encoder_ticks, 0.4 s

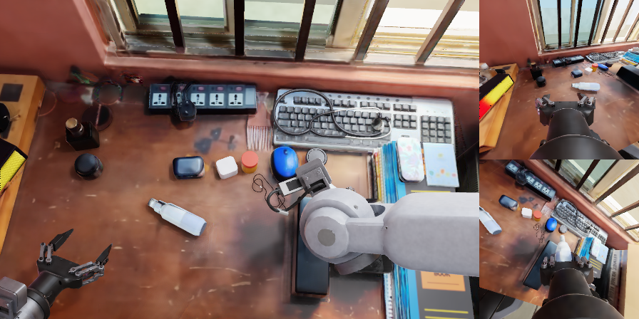R joints -115 -52 81 133 156 -26 65, 382 -162 180, 40 -18 -90, 44 -82 36, 51. L joints 121 -70 -71 -137 -28 30 28, 298 322 113, 78 -24 -58, -28 -96 2, 90. Camera 124 6 989, 39 2 -92, 6 -100 0
740,1452,2973,3557,3827,1750,2792,51,3428,1255,1244,490,1732,2391,2365,90

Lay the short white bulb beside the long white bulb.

475,1203,3160,3407,3772,1760,2809,38,3428,1255,1244,490,1732,2391,2365,90
